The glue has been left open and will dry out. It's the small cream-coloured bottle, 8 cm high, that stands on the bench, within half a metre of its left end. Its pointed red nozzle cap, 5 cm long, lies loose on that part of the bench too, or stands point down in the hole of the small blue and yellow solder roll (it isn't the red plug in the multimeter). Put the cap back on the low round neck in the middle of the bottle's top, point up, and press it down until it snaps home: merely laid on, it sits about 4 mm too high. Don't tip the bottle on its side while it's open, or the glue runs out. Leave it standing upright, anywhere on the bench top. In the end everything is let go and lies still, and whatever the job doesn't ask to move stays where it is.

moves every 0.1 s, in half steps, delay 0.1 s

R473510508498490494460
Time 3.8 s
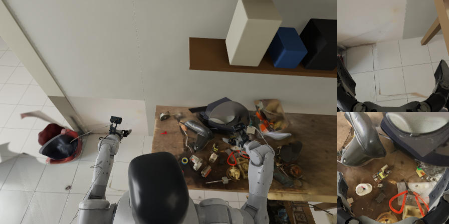C556 R607765392468557576591498540127e615766277 L433789415510557581599503485126e413780291

R447522517498482486460
R435526520497478482460
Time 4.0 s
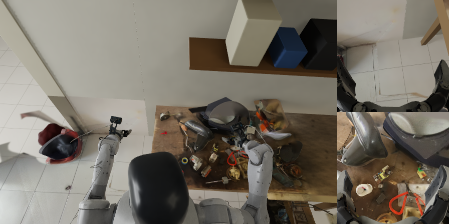C556 R602767394466559574589494545095e615765278 L433789415510557581599503485126e413780291

R433524519497478484460e524462518
R433524519497478484460e524458522
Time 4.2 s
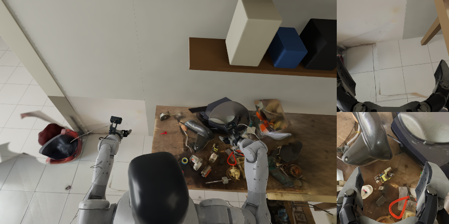C556 R595769396464561571585490552069e617761280 L433789415510557581599503485126e413780291

R436528516495478483469
R435526518495478483485
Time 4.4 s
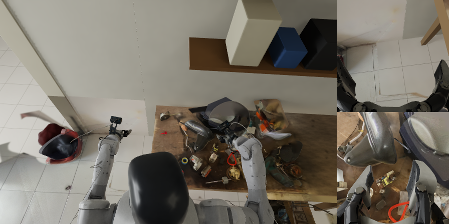C556 R589772397462565566580486559043e619758283 L433789415510557581599503485126e413780291

R435524520497478482495
R435524520497478484500
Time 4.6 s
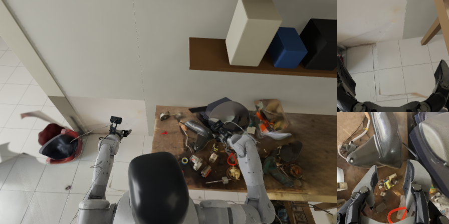C556 R584773399462567564575483563039e619757286 L433789415510557581599503485126e413780291

R433524521497478484500
R433524521497478484500
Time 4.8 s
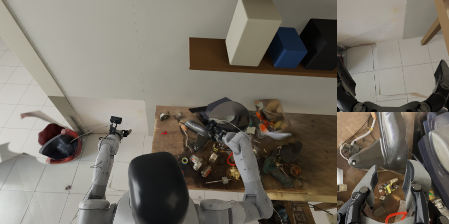C556 R576777401461571559567478571039e617758292 L433789415510557581599503485126e413780291

R433522521498478486500
R434520523496478487500
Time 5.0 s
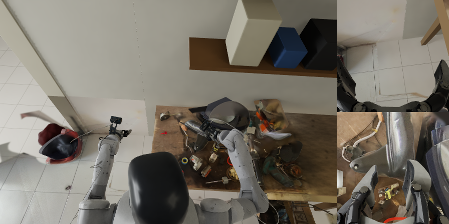C556 R571779403461573556562476575039e615759297 L433789415510557581599503485126e413780291

R433522521495478485500
R434522523497478484500e475492554
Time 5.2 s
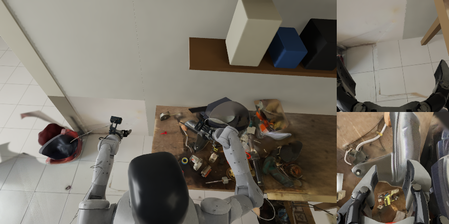C556 R564781405461576552555474580039e611761303 L433789415510557581599503485126e413780291

R433522521497478484500e477484553
R438524522497478484500
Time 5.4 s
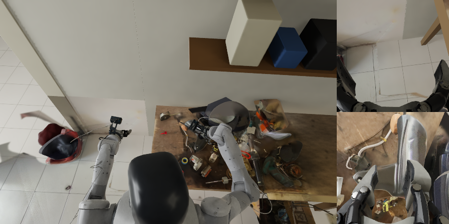C556 R556784407461579547545472585039e608760310 L433789415510557581599503485126e413780291

R435524520497478484500
R437524520497480484500
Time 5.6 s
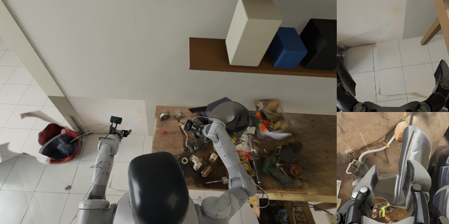C556 R550787409462582543536470588039e604760315 L433789415510557581599503485126e413780291

R433524521497478484500e467474554
R437524520495478485500e471466553
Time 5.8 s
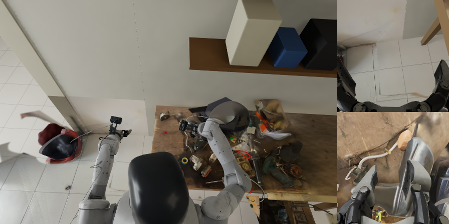C556 R543789411463584539528470591039e600759320 L433789415510557581599503485126e413780291

R442524522497480482500
R438524522497480482500
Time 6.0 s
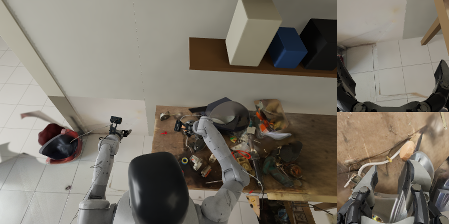C556 R537792414466587536519469593039e595757325 L433789415510557581599503485126e413780291

R437524520497478484500
R438524522497478484500e450464549
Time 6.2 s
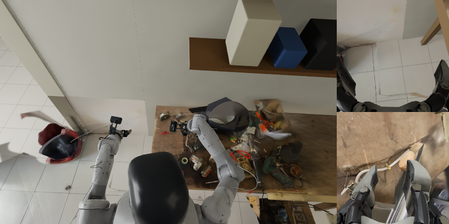C556 R532793415468589533512469594039e591756329 L433789415510557581599503485126e413780291

R436526522495480485500e449454550
R444524522497480482500
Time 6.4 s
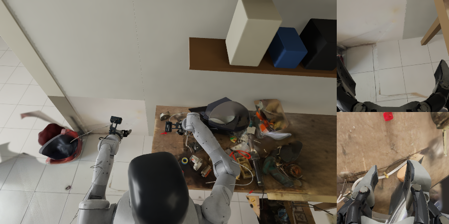C556 R523797417470591528501471596039e584752335 L433789415510557581599503485126e413780291

R446530521497480482500
R449534518497482484500
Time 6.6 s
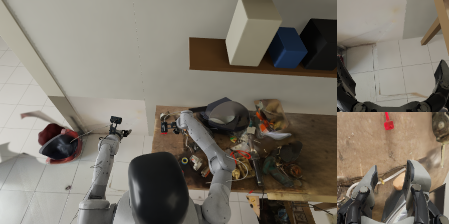C556 R518799420474593526492472595039e577749339 L433789415510557581599503485126e413780291

R456532514496484489500e451448530
R480518510499492490500
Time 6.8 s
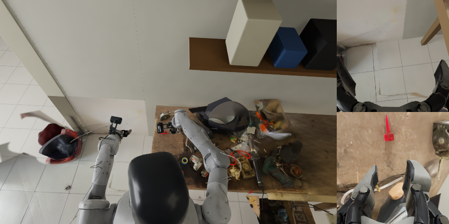C556 R511803420475594522485473595039e572745342 L433789415510557581599503485126e413780291

R502518512501496489500
R496526508500496494500
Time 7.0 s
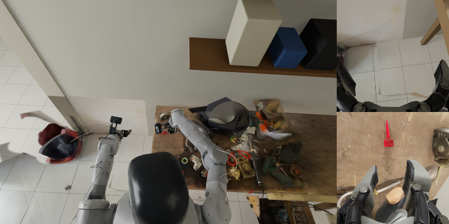C556 R511804421478595522483474595039e570743343 L433789415510557581599503485126e413780291

R495528504499496496500
R497522503499496496500
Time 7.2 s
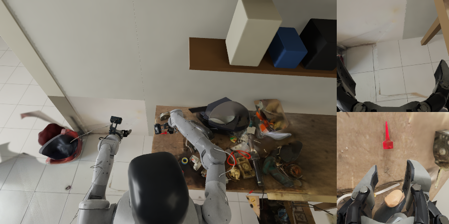C556 R510807422479595522481474595039e568742344 L433789415510557581599503485126e413780291

R499516504
R499514504501498496500
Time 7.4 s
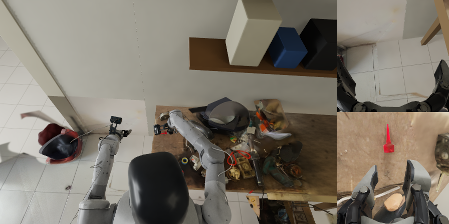C556 R510809422480596521479474594039e566741344 L433789415510557581599503485126e413780291

R497514503e489480505
R498514501499496498500e490476507
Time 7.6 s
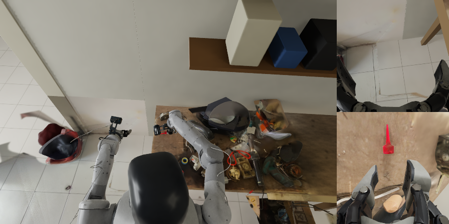C556 R509810422479596521479475594039e565740344 L433789415510557581599503485126e413780291

R506510506501496496500
R504508505
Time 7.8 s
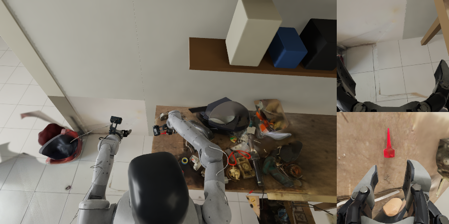C556 R509811422480596521477475594039e565738345 L433789415510557581599503485126e413780291

R501504502
hold
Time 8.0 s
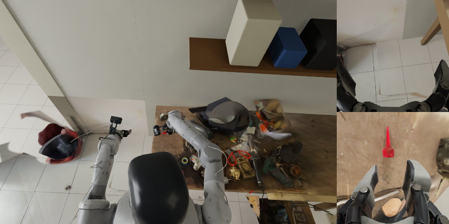C556 R509812423480596521477475594039e564738345 L433789415510557581599503485126e413780291

Re497492503
Re497492503
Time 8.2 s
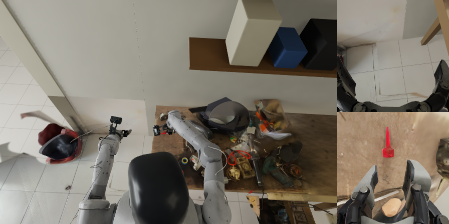C556 R509812423480596521477475594039e564738345 L433789415510557581599503485126e413780291

R503500501
R500500500
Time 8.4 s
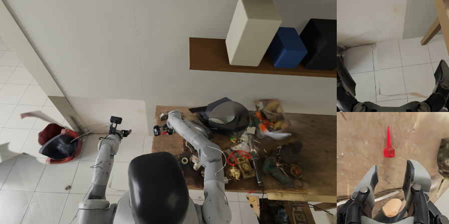C556 R509812423481596521477475594039e564737345 L433789415510557581599503485126e413780291

hold
hold
R494518502497500499500
